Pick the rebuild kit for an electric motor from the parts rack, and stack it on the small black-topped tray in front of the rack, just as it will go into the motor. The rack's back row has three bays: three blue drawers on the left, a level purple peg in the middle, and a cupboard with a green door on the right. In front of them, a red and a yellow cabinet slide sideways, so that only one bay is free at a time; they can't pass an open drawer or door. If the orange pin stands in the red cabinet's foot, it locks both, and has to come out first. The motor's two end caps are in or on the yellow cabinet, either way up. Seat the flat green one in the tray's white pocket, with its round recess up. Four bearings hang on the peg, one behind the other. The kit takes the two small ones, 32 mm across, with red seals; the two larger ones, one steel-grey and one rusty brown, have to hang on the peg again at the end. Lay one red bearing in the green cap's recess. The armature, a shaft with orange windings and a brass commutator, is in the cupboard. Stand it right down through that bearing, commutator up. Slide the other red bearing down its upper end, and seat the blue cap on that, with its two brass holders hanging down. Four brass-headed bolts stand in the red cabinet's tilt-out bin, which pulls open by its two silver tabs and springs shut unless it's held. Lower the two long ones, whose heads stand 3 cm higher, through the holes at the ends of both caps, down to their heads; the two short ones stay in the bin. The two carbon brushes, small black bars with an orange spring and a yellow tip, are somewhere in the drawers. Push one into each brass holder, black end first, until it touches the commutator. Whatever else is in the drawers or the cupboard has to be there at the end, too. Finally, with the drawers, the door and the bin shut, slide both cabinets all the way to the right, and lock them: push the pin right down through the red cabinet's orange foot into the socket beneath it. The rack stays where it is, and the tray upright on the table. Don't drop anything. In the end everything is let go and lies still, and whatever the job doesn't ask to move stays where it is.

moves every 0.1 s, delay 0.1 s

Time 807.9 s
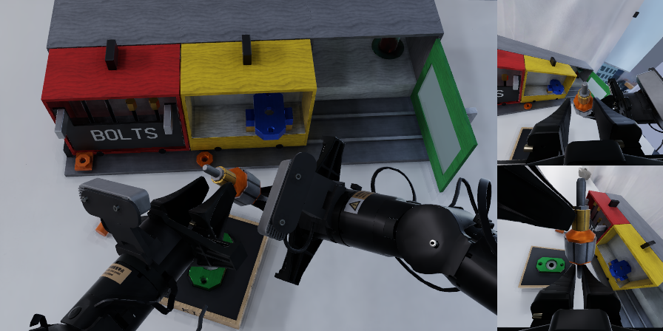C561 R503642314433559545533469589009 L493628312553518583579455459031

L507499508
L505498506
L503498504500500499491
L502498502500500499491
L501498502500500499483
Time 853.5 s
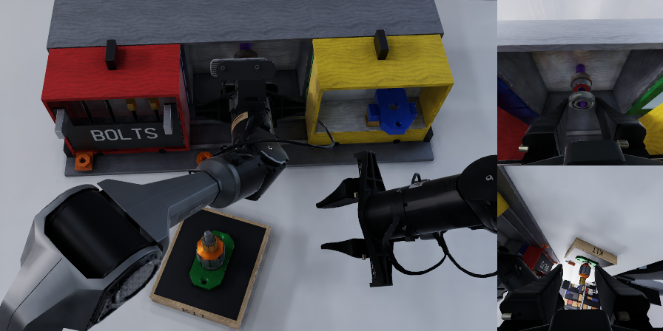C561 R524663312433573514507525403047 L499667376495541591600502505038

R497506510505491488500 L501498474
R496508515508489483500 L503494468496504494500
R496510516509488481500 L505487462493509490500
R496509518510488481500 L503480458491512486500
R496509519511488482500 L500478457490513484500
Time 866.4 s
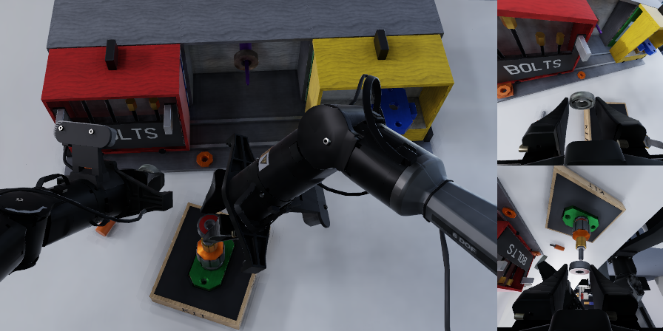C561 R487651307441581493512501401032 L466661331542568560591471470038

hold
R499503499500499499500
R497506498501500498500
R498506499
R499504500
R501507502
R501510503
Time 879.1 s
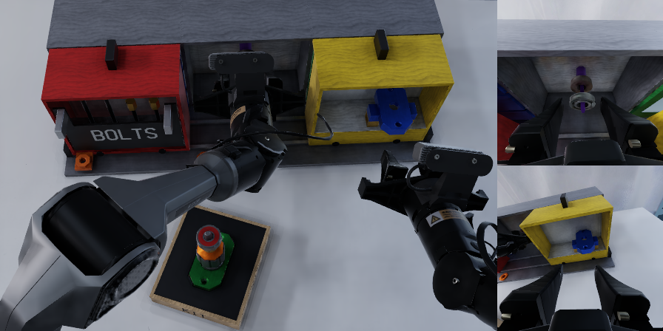C561 R553658337493543590598518499048 L499666379495543590600500505055

L500502499
hold
hold
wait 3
R503505514503499495509 L502499488
R505510528506499489509 L504498476501501500500
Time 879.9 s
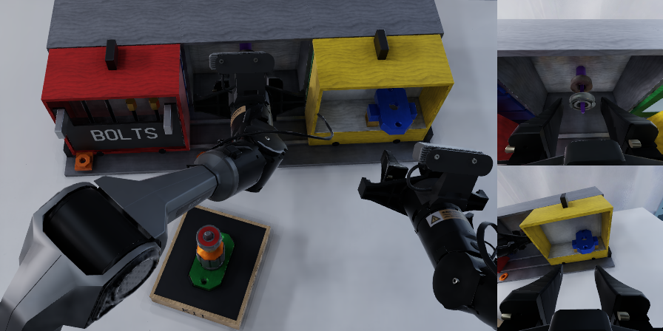C561 R554658337493543590599517500052 L499667379495544590600501505055

R504508526506499491500 L503498478
R502506527508498492507 L505478484503504495500
R502508527509496492506 L506460491504506492500
R502510530509496491500 L505450493504508491500
R500506521507497494500 L510449495504510489500
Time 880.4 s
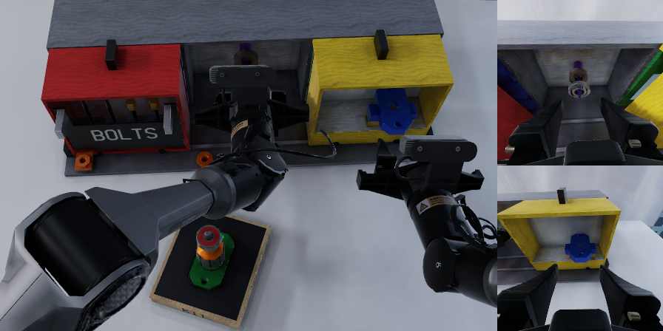C561 R556664348496537593600501504062 L501660371501543590600497500055

R499500512504498498500 L514452496504511488500
R499498506 L514461497504510489500
R499498504 L518464500503512487500
R499499504 L522465503503514485500
R499499503 L521468504502515485500
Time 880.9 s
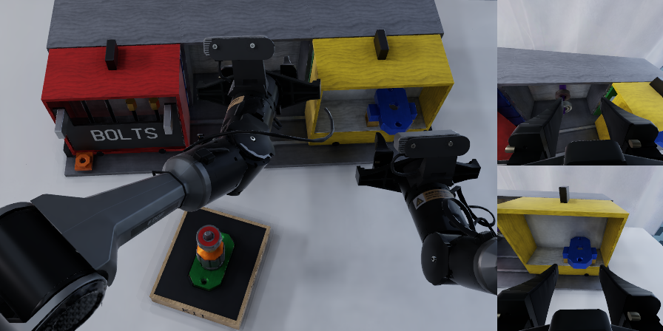C561 R556664350495534594600498506062 L508646371521537590597481486055

R499499503 L519470504501514486500
L515475502500512488500
L511479501499511491500
L508482499497510493500
L506482498496509494500
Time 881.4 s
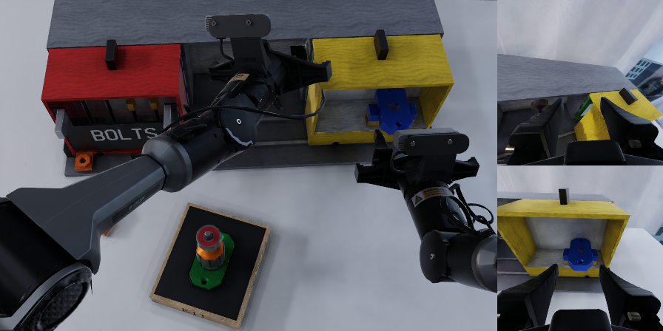C561 R556664351495534594600499506062 L514640373540535585589466471055

L503482496495508495500
L501483495495507496500
L499484494495506496500
L498484493495506497500
L496483491493504498500
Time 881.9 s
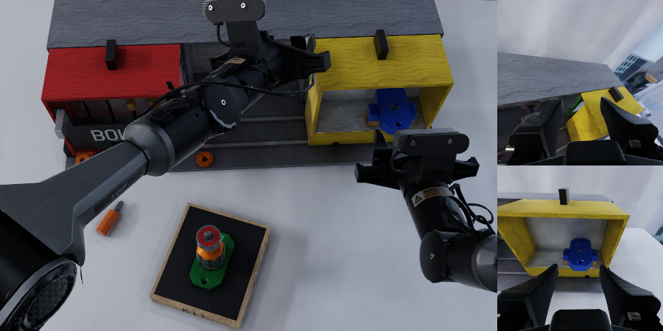C561 R556664351495534594600499506062 L515637371550540577585459466055

L494483490492503500500
L490483489490501502500
L486483488489499503500
L475481483487495505500
L468478478485492506500
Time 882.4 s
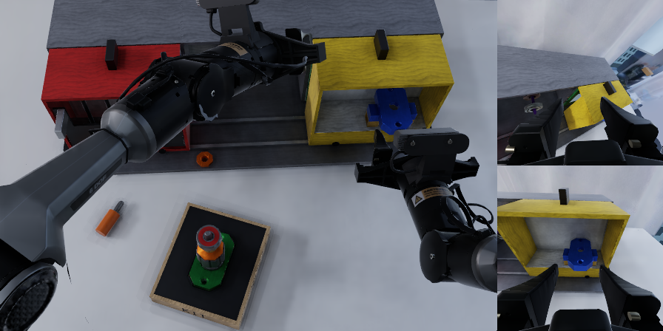C561 R556664351495534594600499506062 L512633367550552569585457471055

L472481482488492505500
L470481481490490505500
L469482479491489505500
L469482479491488504500
L472482480493490503500
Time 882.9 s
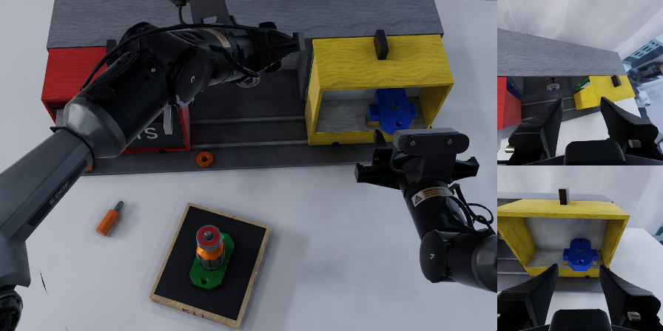C561 R556664351495534594600499506062 L501627359537567565591460489055

L477484483495491502500
L481487486496493502500
L484488489497494501500
L486489490498495501500
L488489491499495501500
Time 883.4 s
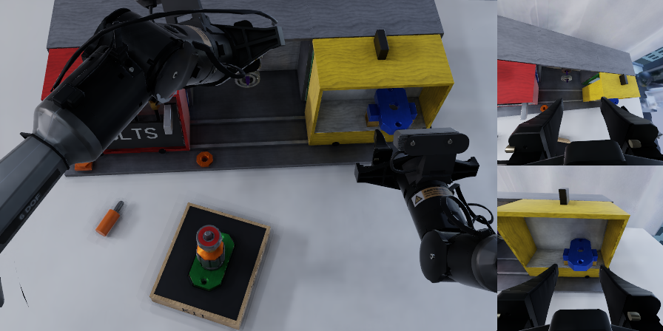C561 R556664351495534594600499506062 L494624354529572563593462500055

L489490492499496501500
L489490493500496501500
L490489493500496501500
L491490494500496500500
L493491495
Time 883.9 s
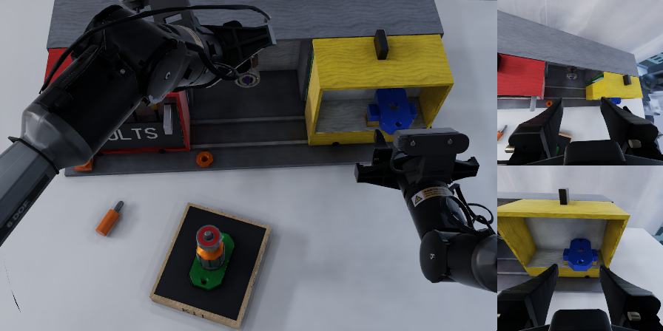C561 R556664351495534594600499506062 L491623352525574562593464505055

L495492496
L496492497
L496493498
L496493498
L496493498
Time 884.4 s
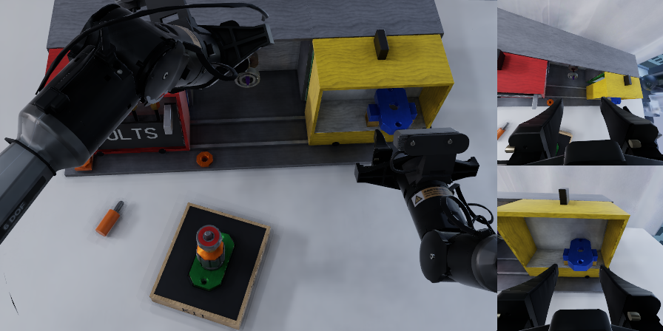C561 R556664351495534594600499506062 L491622351525574562593464506055

L497494498
L498496499
hold
hold
hold
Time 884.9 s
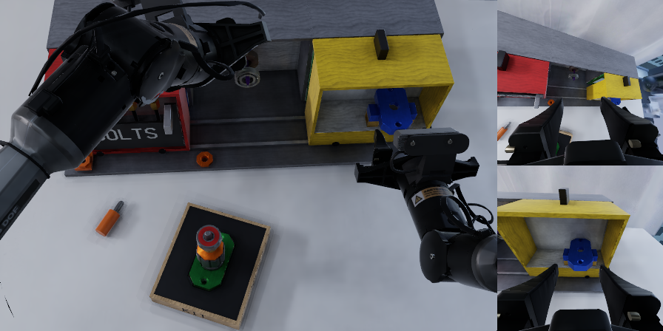C561 R556664351495534594600499506062 L490621351524574563593464507055

hold
R500503507
R500505513
R500506515
R501503511
R501502509
R501502508
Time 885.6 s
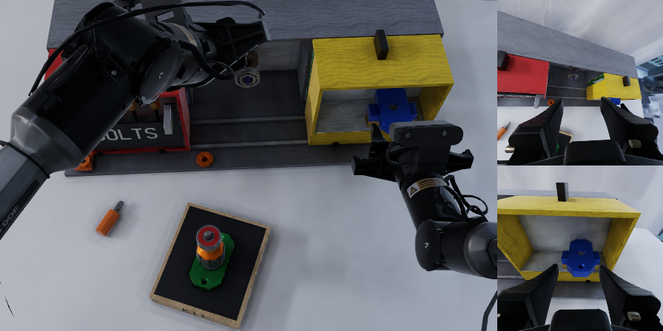C561 R555666355494534594600499506062 L490621351524574563593464507055

R501503509
R500503509
R501503509
R501503508
R501503506
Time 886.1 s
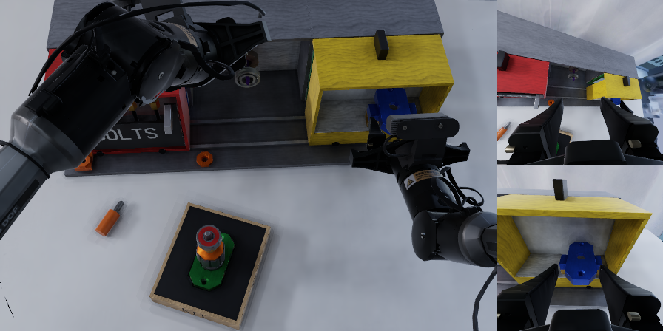C561 R555667359495533594600499506062 L490621351524574563593464507055

R501502503500500500492
R501501501500500500492
R501501500500501500485
R502500500500501500485
R501500500500500500485
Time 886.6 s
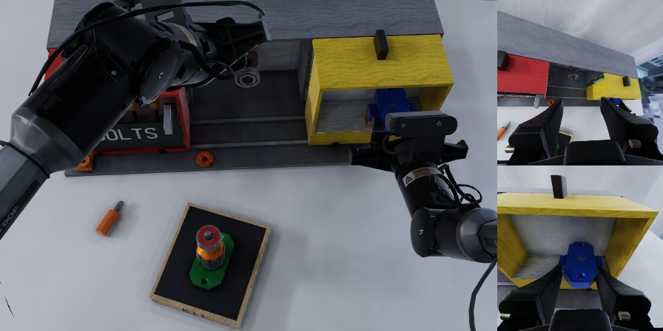C561 R555668360495533594600499506046 L490621351524574563593464507055

R501500500500500500485
R501500500500500500492
R501500500500500500492
R501500500500500500492
hold
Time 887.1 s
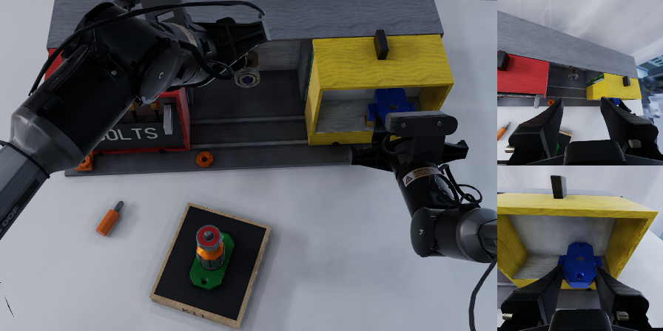C561 R555668360494533594600499506046 L490621351524574563593464507055

hold
hold
R501496491 L503502510498499496505
R502492483 L506504520496498493505
R502492471 L508507527495498490505
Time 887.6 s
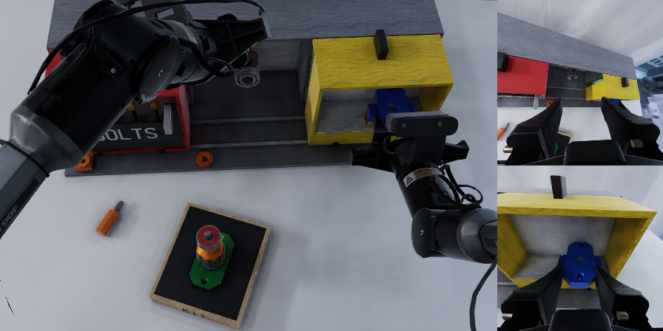C561 R556668358494534594600499506046 L491618353526572564591460507059

R500492464 L507513530493498489500
R499490461 L505514521494499493500
R500489460 L503510512496500496500
R499486476504500501490 L502508505
R499484491505500501490 L501507503
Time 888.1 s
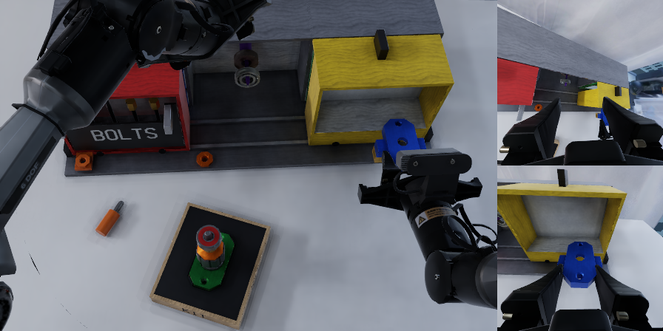C561 R557669342495538592600499506046 L493620360532573561587452512062

R486475496509498499490 L500508503
R475466494513496497490 L500508503
R476467495513496496490 L500507502
R477464494513496496490 L500504501
R476460492514496496490
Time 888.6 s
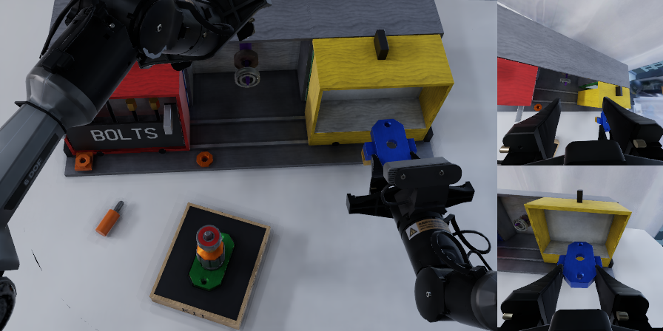C561 R550662340492531595599494511046 L493622360532574560587452512062

R479464493512497497490
R478460496513497496490
R476456498513497496490
R480460500512498497490
R478459504511499497490
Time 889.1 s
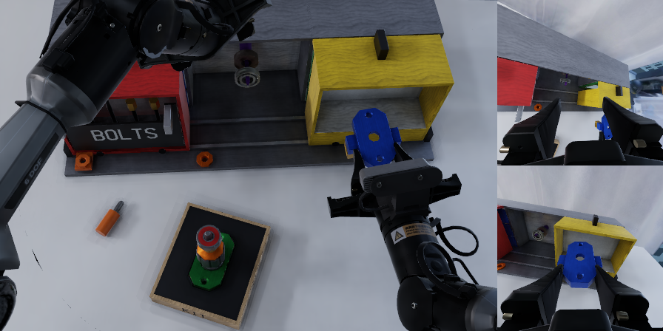C561 R541651337488521597598485515046 L493622360532574560587452512062

R475458509510500496490
R479463508509501497490
R476464510508501496490
R473465511507501496490
R475470511506501496490
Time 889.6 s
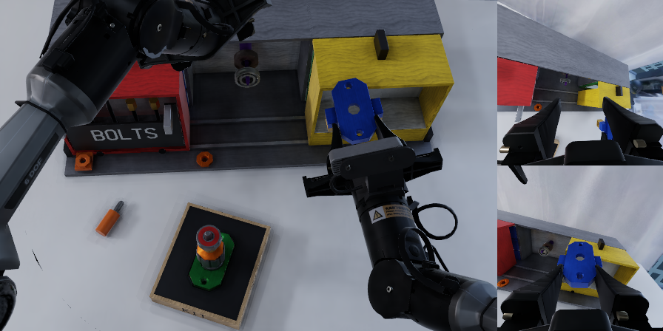C561 R532640342490513599597478512046 L493622360532574560587452512062

R471474512505501494490
R466478513503501493490
R463478514503501492490
R459481513503499490490
R458485512502498489490
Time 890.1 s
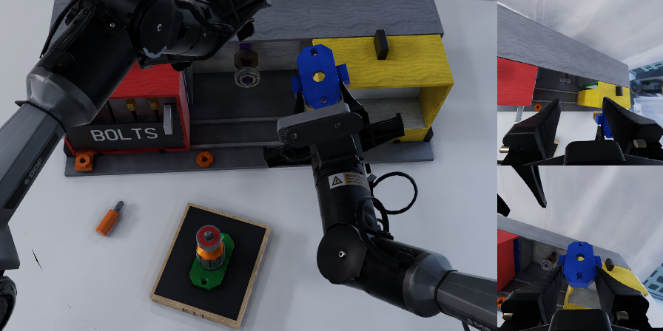C561 R520633349493510599594468510046 L493622360532574560587452512062

R459488510501498490490
R469489506501498493490
R473490504501498495490
R475491503501497496490
R476491502502497496490
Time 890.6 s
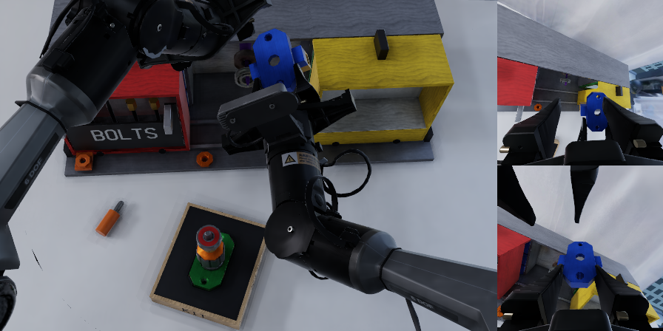C561 R508632353493512599589457512046 L493622360532574560587452512062

R477491501502497496490
R480491500502498497490
R483490499501498498490
R485490499502498499490
R485490499502498499490
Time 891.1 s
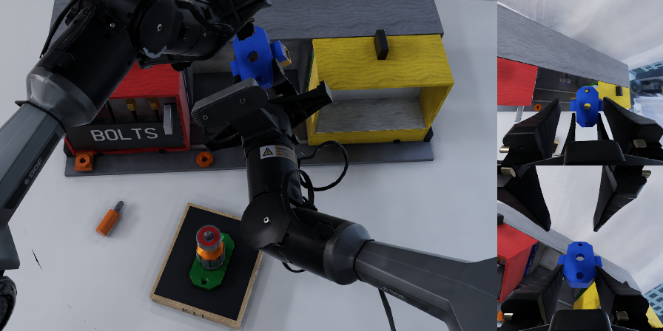C561 R502633355492512599586451513046 L493622360532574560587452512062

R485490499502497499490
R486489498502498499490
R488489497
R491489497
R493489497
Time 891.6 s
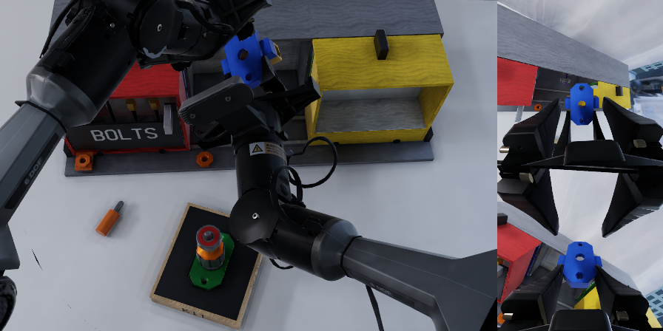C561 R499633355492512599585448513046 L493622360532574560587452512062

R493489496502498502490
R493489496502498502490
R494489496502498502490
R495490497
R496491498
R498492498
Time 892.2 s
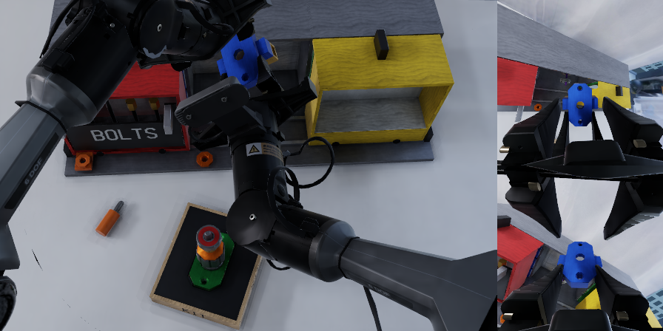C561 R498632355491512599585449514046 L493622360532574559587452512062

R499494499
R500496500
hold
hold
hold
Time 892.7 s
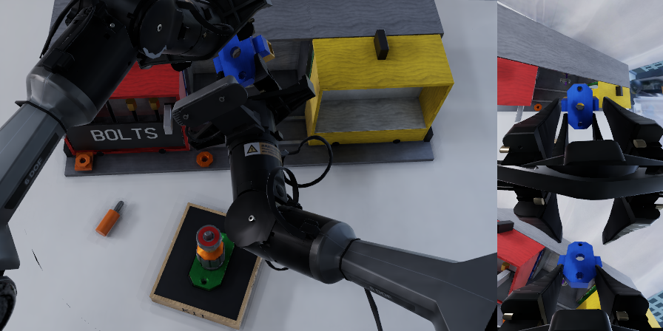C561 R497631354490511599585449514046 L493622360532574559587452512062

hold
L500502502502498499500
L500505503503497498500
L502507507503498498500
L505504508503499499500
L506502508
